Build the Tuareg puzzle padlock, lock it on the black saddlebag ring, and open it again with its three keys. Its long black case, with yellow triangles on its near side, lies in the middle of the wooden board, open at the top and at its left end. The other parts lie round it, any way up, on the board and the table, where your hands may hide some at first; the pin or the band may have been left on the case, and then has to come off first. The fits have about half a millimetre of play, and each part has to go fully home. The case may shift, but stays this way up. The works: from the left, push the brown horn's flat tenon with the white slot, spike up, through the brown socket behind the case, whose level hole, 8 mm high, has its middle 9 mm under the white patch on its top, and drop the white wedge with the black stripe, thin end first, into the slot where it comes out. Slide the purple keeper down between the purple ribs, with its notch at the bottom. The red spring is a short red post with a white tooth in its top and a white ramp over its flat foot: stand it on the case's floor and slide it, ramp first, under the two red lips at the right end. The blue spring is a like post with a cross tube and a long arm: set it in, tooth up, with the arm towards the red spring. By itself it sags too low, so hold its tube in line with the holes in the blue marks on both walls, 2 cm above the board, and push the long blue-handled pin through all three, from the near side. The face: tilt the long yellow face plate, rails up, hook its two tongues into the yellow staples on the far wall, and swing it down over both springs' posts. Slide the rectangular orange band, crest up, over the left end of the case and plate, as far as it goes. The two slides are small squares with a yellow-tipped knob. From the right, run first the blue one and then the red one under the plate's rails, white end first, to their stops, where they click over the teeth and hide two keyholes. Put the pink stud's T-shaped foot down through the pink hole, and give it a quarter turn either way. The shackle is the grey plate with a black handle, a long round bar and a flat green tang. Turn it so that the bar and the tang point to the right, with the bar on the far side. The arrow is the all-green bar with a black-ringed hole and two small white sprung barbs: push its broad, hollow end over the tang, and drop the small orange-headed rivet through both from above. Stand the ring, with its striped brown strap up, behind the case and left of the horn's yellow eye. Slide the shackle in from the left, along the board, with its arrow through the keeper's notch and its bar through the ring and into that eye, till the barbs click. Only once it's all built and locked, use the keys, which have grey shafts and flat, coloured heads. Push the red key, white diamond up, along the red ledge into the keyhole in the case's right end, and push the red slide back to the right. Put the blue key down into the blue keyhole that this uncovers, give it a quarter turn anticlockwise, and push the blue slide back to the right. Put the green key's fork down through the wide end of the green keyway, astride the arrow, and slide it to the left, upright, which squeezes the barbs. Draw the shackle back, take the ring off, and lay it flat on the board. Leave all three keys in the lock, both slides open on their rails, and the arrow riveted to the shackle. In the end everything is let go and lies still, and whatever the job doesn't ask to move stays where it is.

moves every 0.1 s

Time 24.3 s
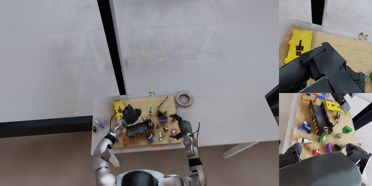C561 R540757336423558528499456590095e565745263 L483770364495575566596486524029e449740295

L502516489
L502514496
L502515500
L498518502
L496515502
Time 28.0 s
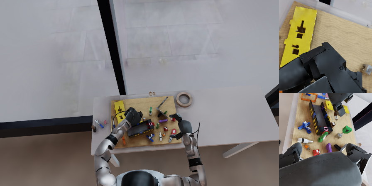C561 R540757336423558528499456590095e565745263 L486774359490590543592492539011e450741295

L508494490481492495492
L508494490481492495492
L508495489481492495492
L508496490482492495492
L506496494488495496492
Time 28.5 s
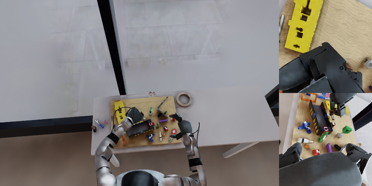C561 R540757336423558528499456590095e565745263 L488774354491598515586500552011e451739296

L505499497493497497492
L502502499496498498492
L503504499497498498492
L503505499497498498492
L503504499497499498492
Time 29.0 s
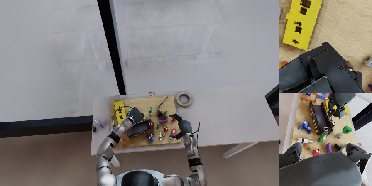C561 R540757336423558528499456590095e565745263 L489776353492599508584502554011e452739296

L501502500498499498492
hold
L503499500
L502499500
L502498500
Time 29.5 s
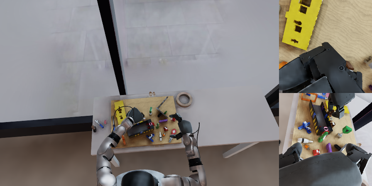C561 R540757336423558528499456590095e565745263 L489776353493599507584502555011e453740296

L502499500
hold
hold
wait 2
L503499500
L506499500500501499492
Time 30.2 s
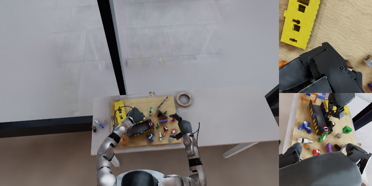C561 R540757336423558528499456590095e565745263 L490776353494600507584501554011e453740296

L506499500
L503499501
L501498501
hold
hold
L501498501
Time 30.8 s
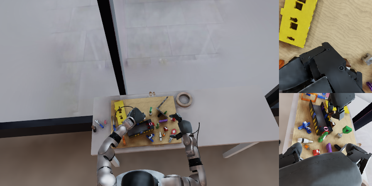C561 R540757336423558528499456590095e565745263 L491776353495600507584501554011e454740297

hold
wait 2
L502500500
L503500501
L502500501
hold
